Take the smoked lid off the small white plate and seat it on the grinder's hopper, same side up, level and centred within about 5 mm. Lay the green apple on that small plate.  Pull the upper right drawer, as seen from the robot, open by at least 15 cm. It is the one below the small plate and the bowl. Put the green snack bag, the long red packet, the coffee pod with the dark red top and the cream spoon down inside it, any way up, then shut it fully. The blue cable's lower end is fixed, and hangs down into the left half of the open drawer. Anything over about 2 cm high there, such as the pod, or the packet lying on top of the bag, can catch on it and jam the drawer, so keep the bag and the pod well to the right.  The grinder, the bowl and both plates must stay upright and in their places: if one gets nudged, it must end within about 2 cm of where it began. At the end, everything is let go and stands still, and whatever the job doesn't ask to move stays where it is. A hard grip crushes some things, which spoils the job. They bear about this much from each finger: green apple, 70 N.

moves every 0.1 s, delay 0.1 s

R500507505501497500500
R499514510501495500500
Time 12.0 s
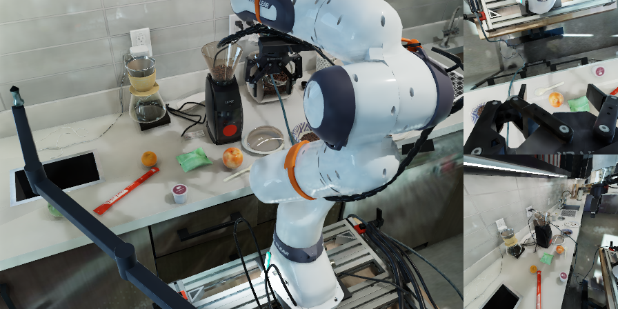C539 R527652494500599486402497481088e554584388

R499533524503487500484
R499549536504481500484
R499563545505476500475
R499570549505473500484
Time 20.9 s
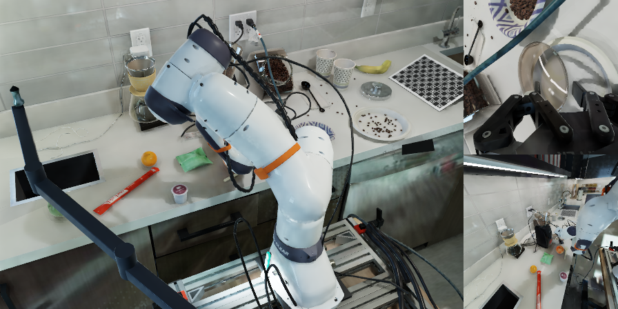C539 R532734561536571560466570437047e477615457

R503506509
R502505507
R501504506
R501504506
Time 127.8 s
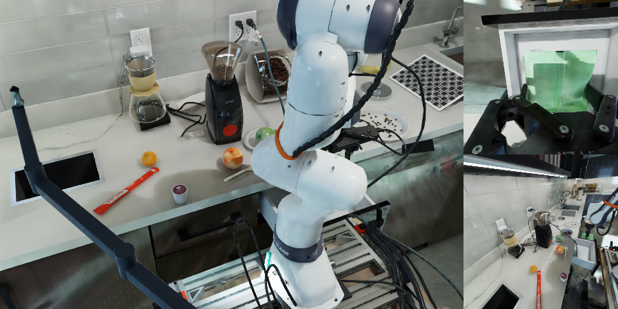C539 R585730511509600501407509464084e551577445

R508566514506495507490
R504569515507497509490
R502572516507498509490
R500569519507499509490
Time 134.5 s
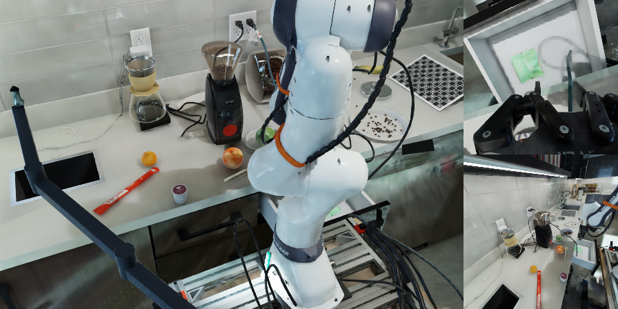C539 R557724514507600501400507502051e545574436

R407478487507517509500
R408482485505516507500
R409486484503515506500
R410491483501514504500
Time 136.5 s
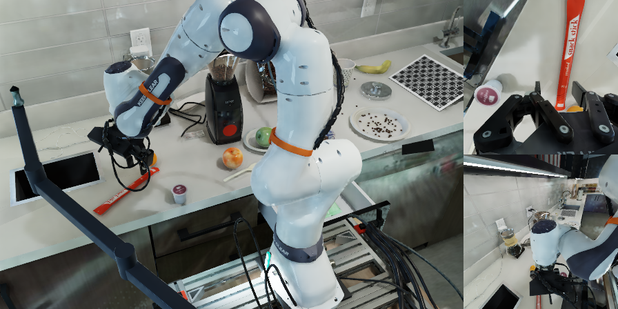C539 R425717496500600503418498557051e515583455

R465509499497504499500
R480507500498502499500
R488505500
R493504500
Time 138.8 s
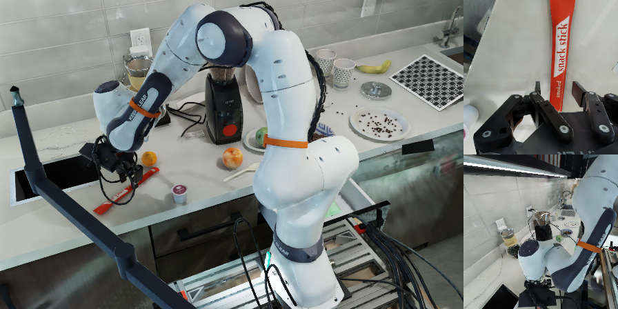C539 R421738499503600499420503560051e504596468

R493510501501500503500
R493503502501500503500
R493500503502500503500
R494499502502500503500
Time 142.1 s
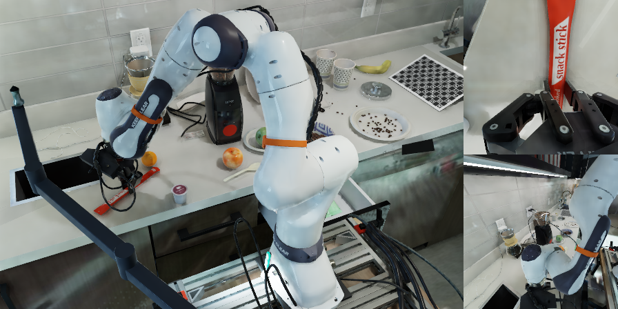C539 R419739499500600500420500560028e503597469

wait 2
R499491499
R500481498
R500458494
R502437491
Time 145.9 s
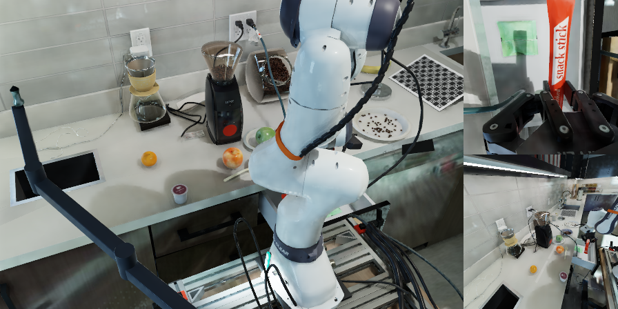C539 R571742500506600497533495406028e552579451

R510567511503496506490
R510565511503497505490
R509562511503496503490
R510560510503496502490
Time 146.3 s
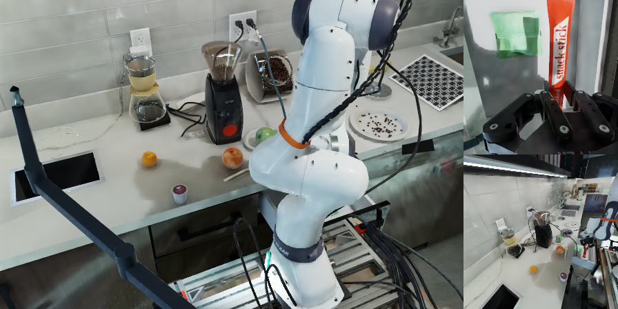C539 R571759500500600498533498406028e560591472

R511557509502496501490
R510555508502496500490
R509547509502496500490
R508539509503497499490
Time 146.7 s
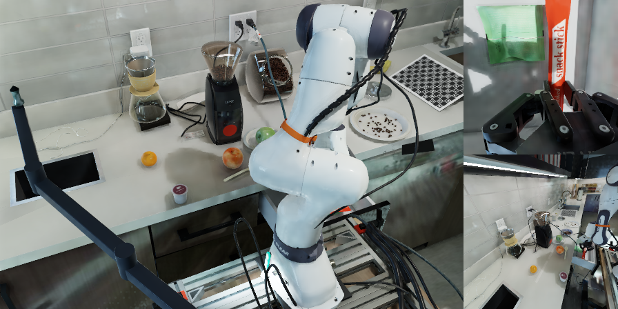C539 R572770500499600497534498406028e564601483

R509531509503497499490
R509525509503497499490
R509521509503498498490
R509519508503498498490
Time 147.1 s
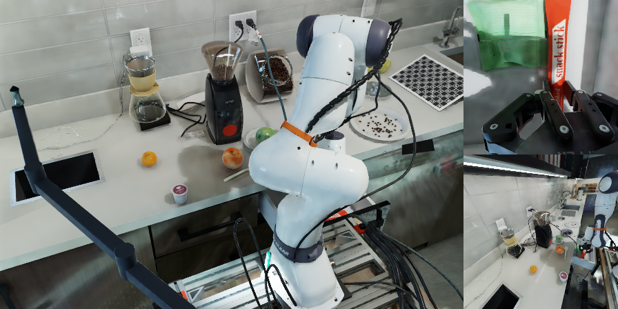C539 R573777501499600497534498406028e565608489

R508516507503498498490
R507513506503498499490
R506511506502498499514
R506510505502498499511
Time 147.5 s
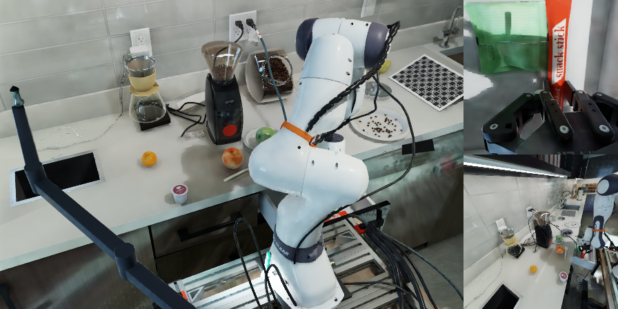C539 R574778501499600498534498406028e565610490

R506509505502498499511
R505509505502498499500
R505508504502498499500
R504506503
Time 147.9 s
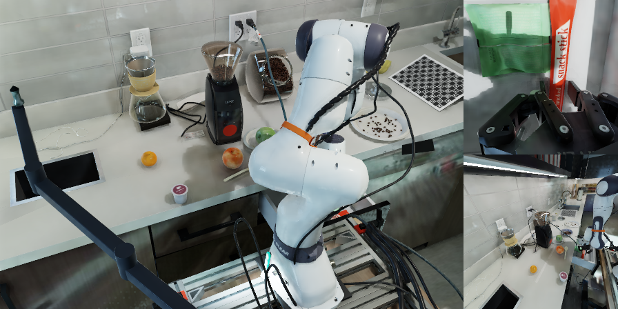C539 R574780502499600499535499406039e566612491

R502503501
hold
hold
R499497501
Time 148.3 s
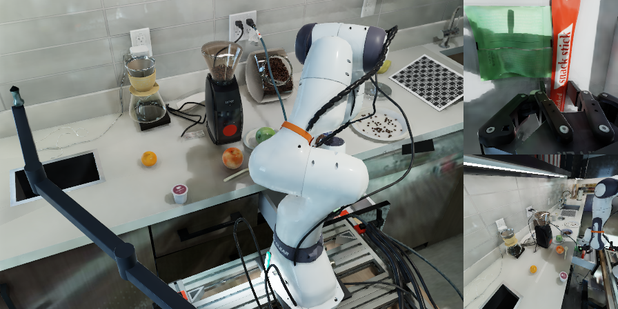C539 R575781503500600500536500407039e566614492

R500497500
R500497500
R500497500
R500497500
R500497500
R500497500
R500497500
R500498500
R500498499
R499499498
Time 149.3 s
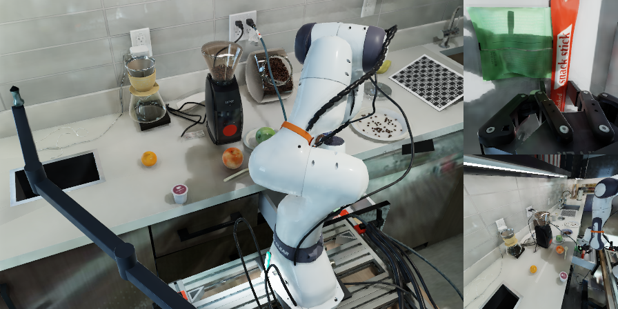C539 R575781503500600500536500407039e565613492

R499499498
R499499498
R499499498
hold
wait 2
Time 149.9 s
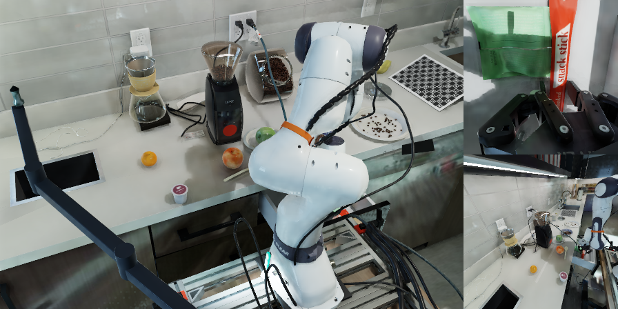C539 R575781503500600500536500407039e565613492

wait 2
R500494501
R499487503
R498475504
R497466505
R494447504500502501490
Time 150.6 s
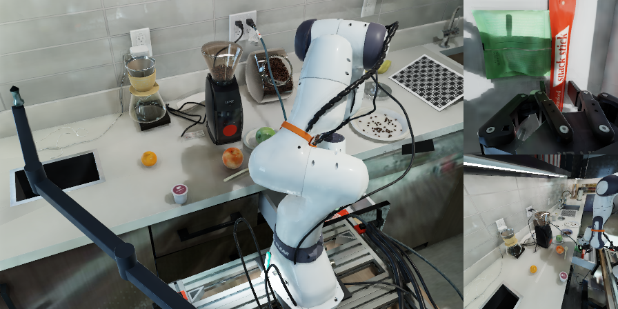C539 R575776504501600500536499407039e565607488

R492432503500503501490
R490417500501502501491
R489407498
R486403495501498500500
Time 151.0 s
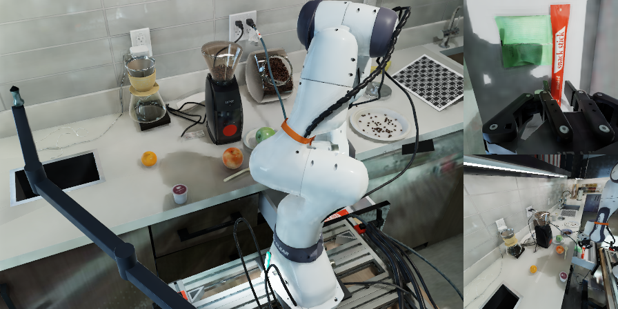C539 R572758506499600499534500406026e561591471

R486404492501496499500
R473416490500494498500e409456401
R457426491500492497500e400471408
R436438496500491497500e407484414
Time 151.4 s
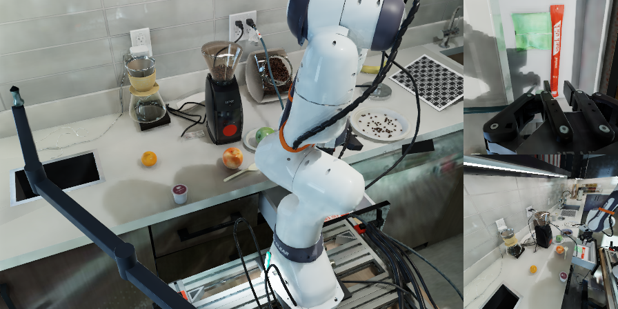C539 R565735506497600499535500406026e548577445

R423448500501491497500
R419460503502492497500
R419469506502494497500
R418479510502495498500
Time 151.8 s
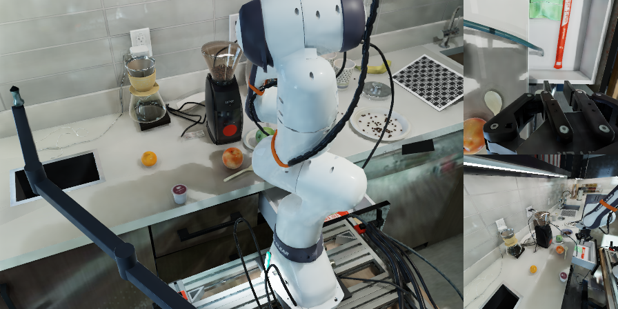C539 R541722505499600498544499410026e528574427

R415486513502495499500
R414493517501496501500
R414498520501497502500
R422501520500498503500
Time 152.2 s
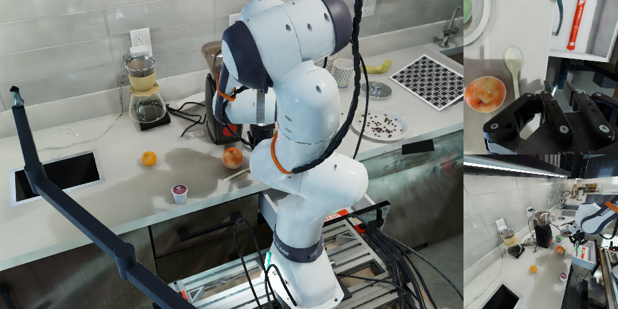C539 R518719507503600501549499413026e523575421

R430505519499498504500
R446505517498498504500
R459505517499499504500
R473504517499500504500
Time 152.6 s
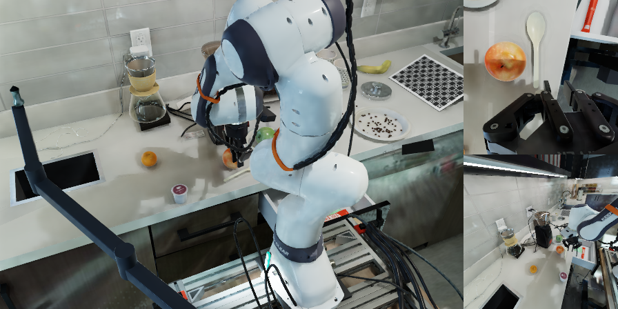C539 R504720508503600500552498415026e523575425

R481503516500501504500
R485502515501501503500
R486501514501500503500
R486500514502500503500
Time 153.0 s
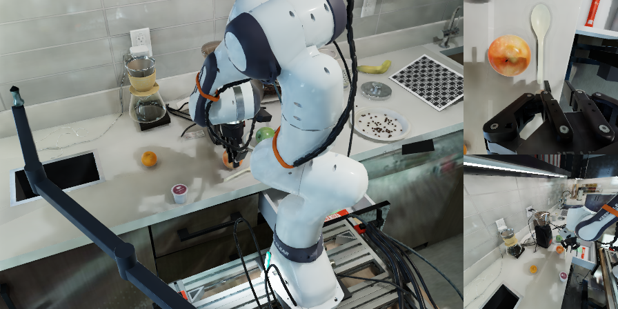C539 R502721509503600498552497414026e524575428

R486499514502500503500
R488500511
R492501507
R496501503
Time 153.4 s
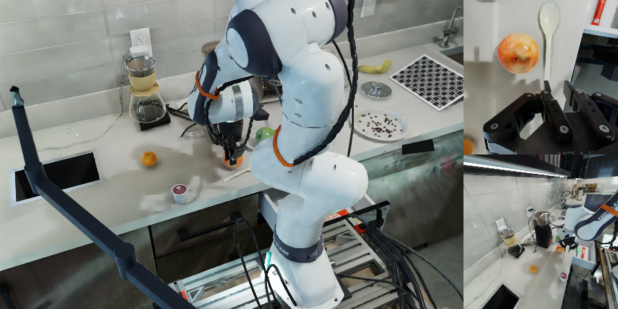C539 R499720512500600500552500414026e525575431

R498501501
hold
hold
R502499499
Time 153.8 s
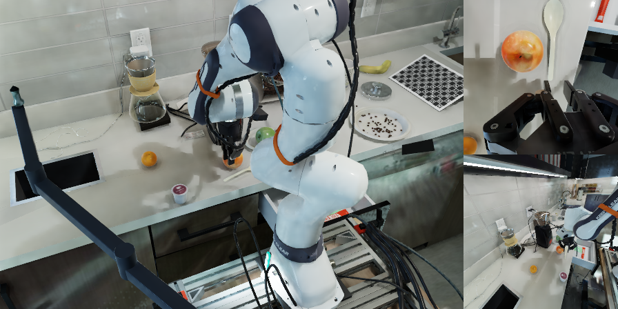C539 R498721512499600500551500414026e526575433

R502499499
R502499499
R502499499
R502499499
R502499499
R502499499
R501506498
R499514497
R497527496
R494538495
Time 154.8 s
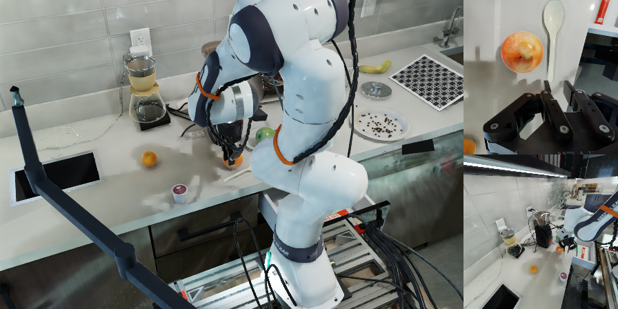C539 R499723512503600502552500415026e528575436

R493543496497501503500
R491545497496502506500
R491539498495502508500
R490532499495502507500
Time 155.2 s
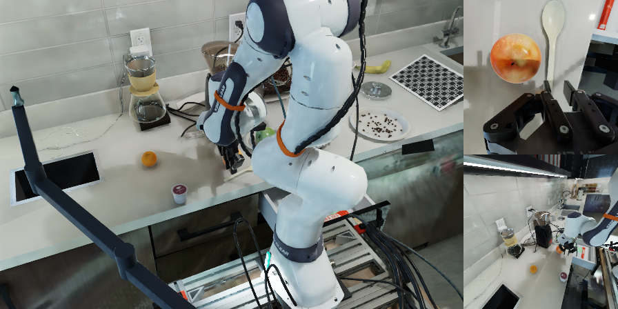C539 R501733512504600504553501415026e536577450

R490524501496502505500
R491517502497501503500
R492511502
R494508502
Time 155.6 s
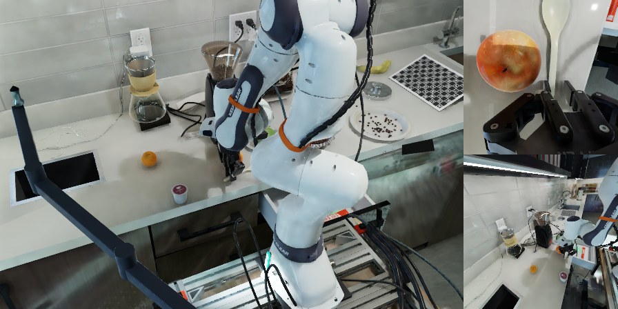C539 R500738511501600501552500414026e541580459

R495506502
R496505501
R497505501
R497505501
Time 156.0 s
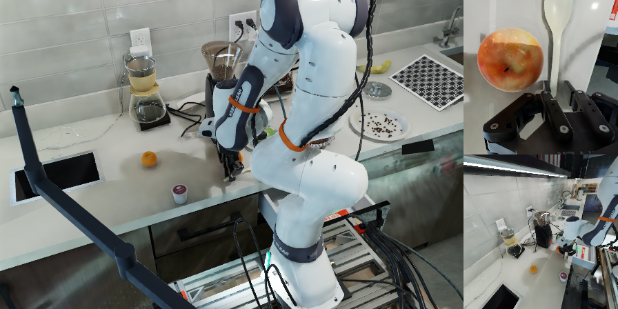C539 R499738512501600500552500414026e541581461

R497504501
R497503500
R498502500
hold
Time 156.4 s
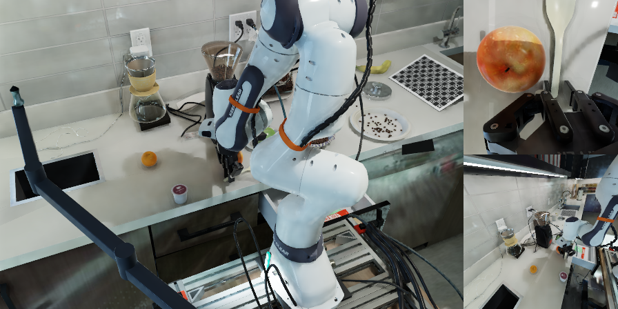C539 R498740512500600499552499414026e542582462

hold
hold
hold
R501500500501500500496
R501501500
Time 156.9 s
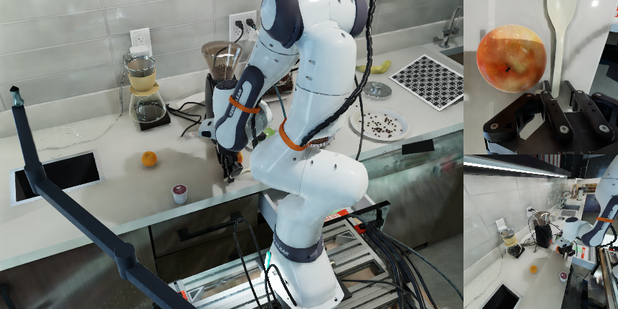C539 R498740512500600499552500414026e542582463

hold
R502501499
R502501499500500500478
R502501499500500500478
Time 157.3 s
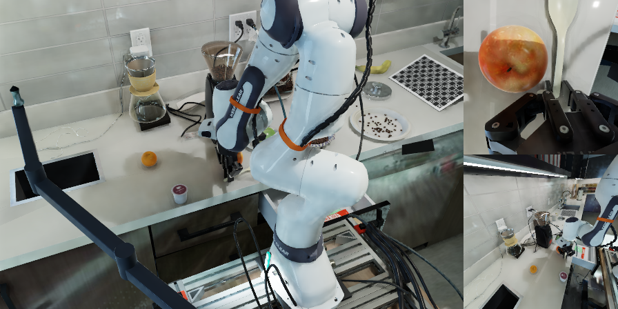C539 R498740512500600500552500414018e542582463

R502498498499500500481e500498497
R502499497499500500490
R502499497499500500490
R502499497499500500490
R502499497
R502499497
R502499497
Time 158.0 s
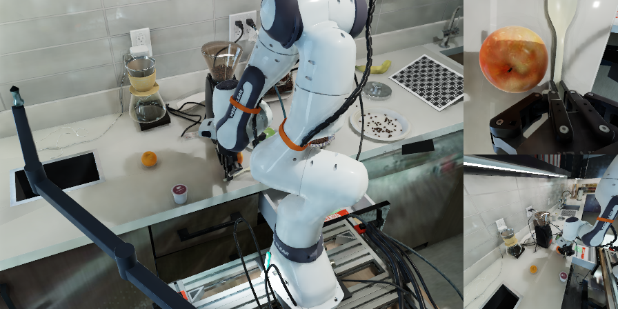C539 R498740512500600500551500414010e542582462

R502499497
R503499498
R503499498
R503499499
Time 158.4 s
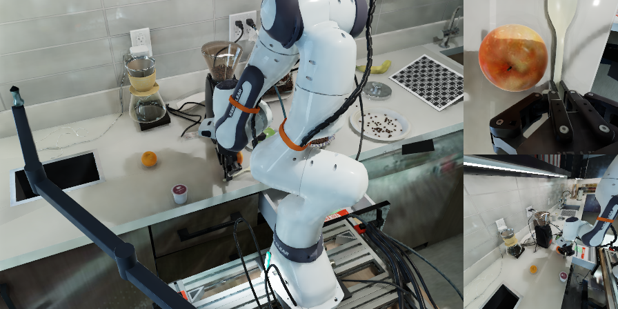C539 R498739512499600500551500414010e542582462

R503499499
R503499499
R503499500
R502499500
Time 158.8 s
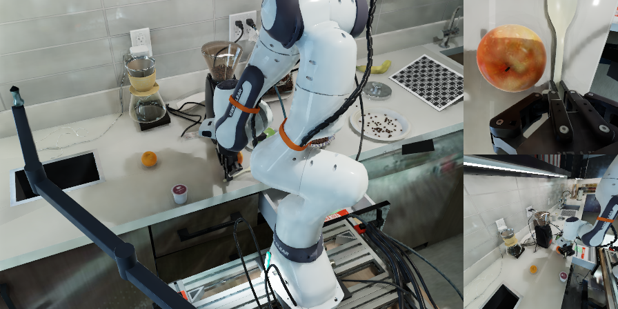C539 R498739512499600499552500414010e542582462

hold
hold
R500499502
hold
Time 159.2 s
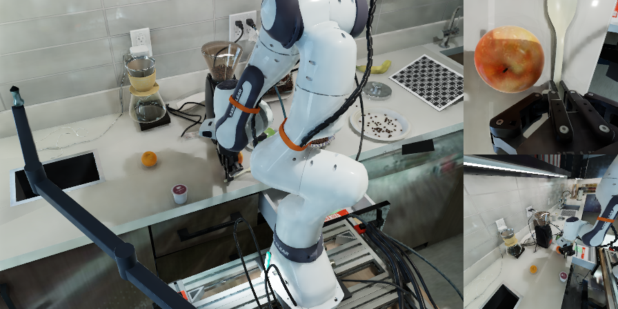C539 R499739512500600499552500414010e542581462

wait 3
R498494500
R498488499
R499474496
R504462493
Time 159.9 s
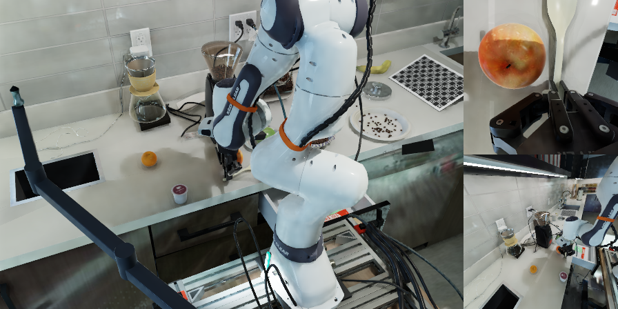C539 R497737511498600498551499414010e539580457

R516455492
R529452491503500496490e429488387
R542453493504501495490e437495389
R549452498505501496490e450501396
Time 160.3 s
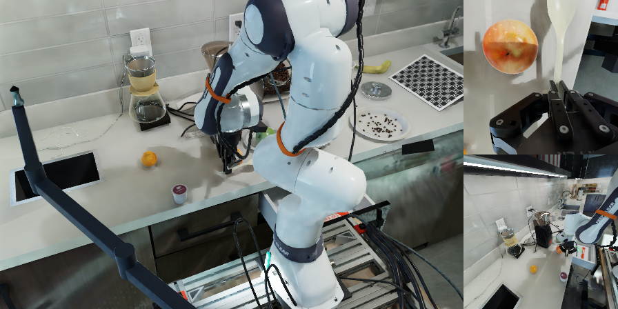C539 R500727508497600494549496413010e530576439

R542458502507500496490
R532468503506500497490
R519482500503500498490
R509492499
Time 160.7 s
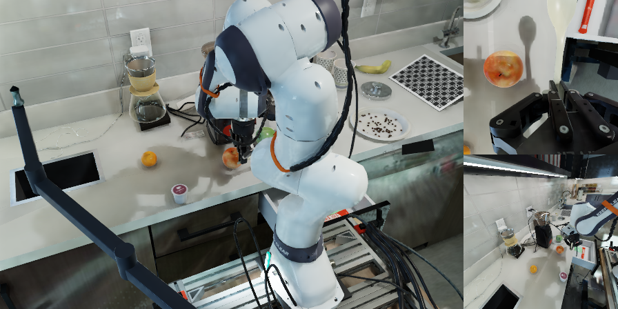C539 R511717509501600500548499413010e520576420

R503497499
hold
hold
hold
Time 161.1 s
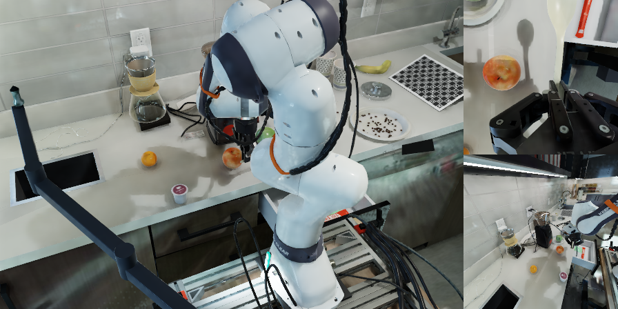C539 R512716508502600500548499413010e519577417

hold
hold
hold
hold
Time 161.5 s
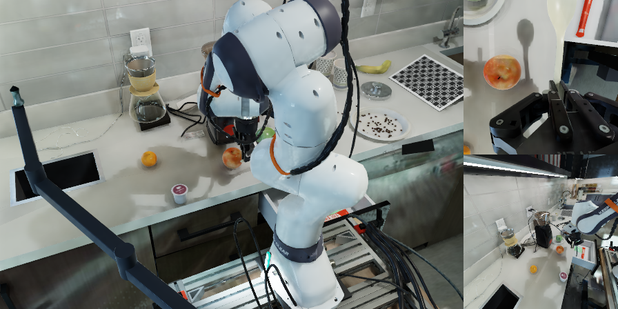C539 R512716508501600500549500413010e519577417

hold
R510501499
R520500498500502501490
R544499496500504500490
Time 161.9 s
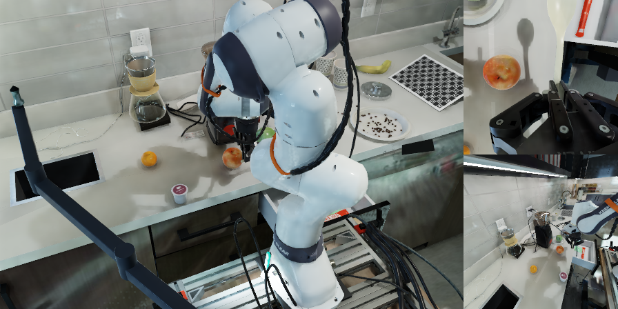C539 R513716508500600499548499412010e520577416

R565497493501505500490
R582498492501506499490
R592499492501507498490
R593505494501507498490
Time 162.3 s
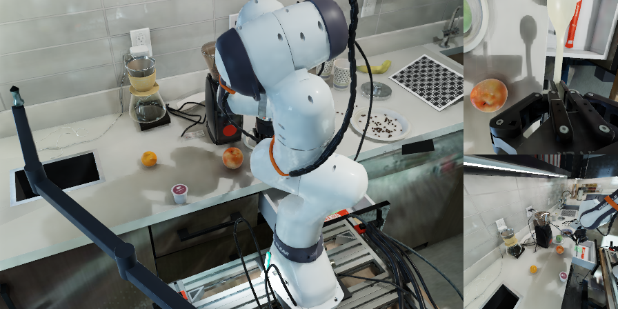C539 R533716506498600499543500410010e521576417

R591511496501507497490
R588520499501506497490
R583528500500506497490
R566540502499504499490
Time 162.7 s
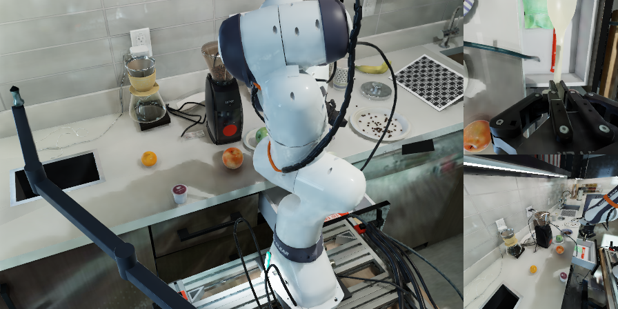C539 R559719503500600501535500406010e526575424

R550548504
R528558509500501502490
R512566513
R500572515502502504490
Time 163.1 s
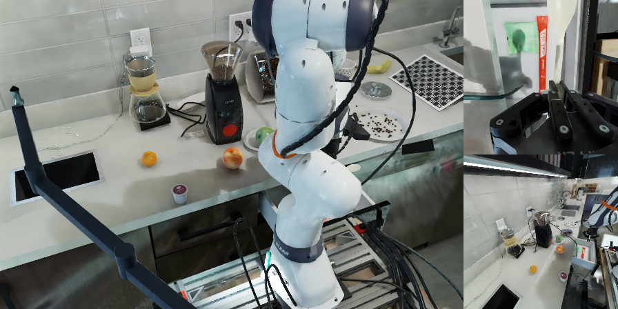C539 R574732500504600497535496406010e542575440

R494576516503502504490e596543582
R494580514503503504490e573553591
R493584511502502504490e547562602
R494584508500502503490e523568606
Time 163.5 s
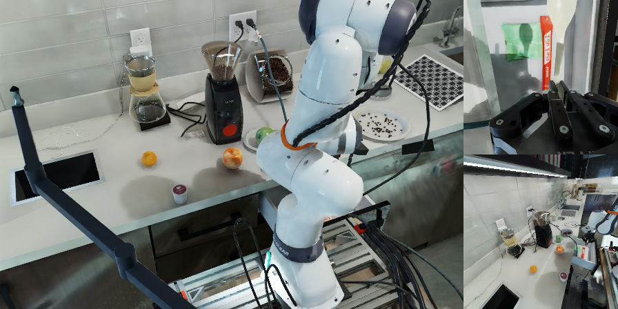C539 R574747503502600500533500406010e561583457

R497581506e504571603
R499573507
R499563509
R498547509
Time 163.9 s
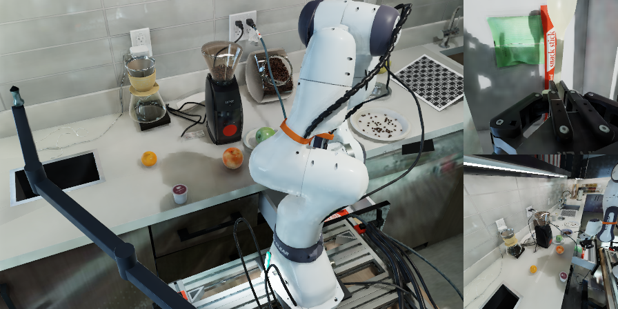C539 R574766503502600498533497406010e563598480

R497535508
R496525508503501502490
R496519508503501502490
R494516507503502502490
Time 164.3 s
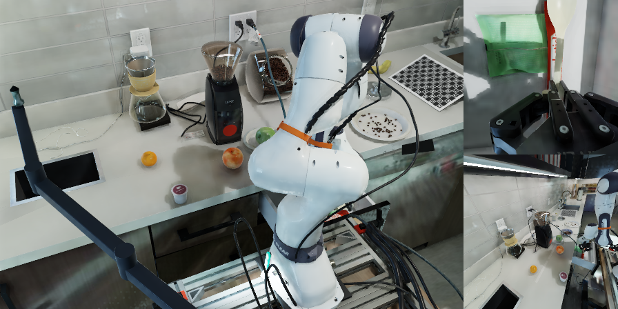C539 R576774503502600498534497406010e562607489

R493515506502502502490
R492512506502502503518
R492509505502502503518
R491507506503502503518
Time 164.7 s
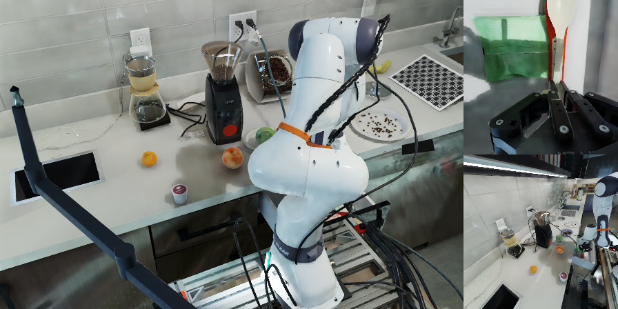C539 R577777503503600497534497406019e561610491

R490505505503502503509
R490505504503502503500
R490505504502502503500
R492504503501502502500
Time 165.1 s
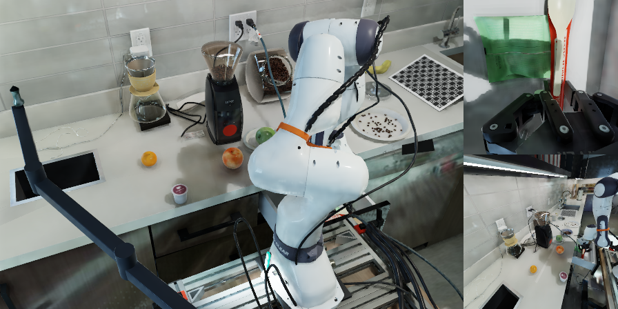C539 R576777504501600499533499406028e561611492

R493503503
R495502502
R497501501
R498500500
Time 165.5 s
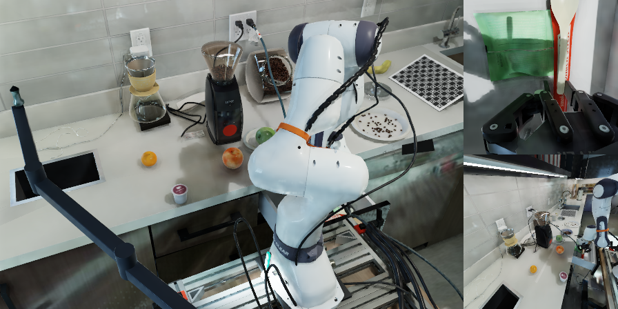C539 R574779505500600500532499405028e561612493

hold
hold
hold
hold
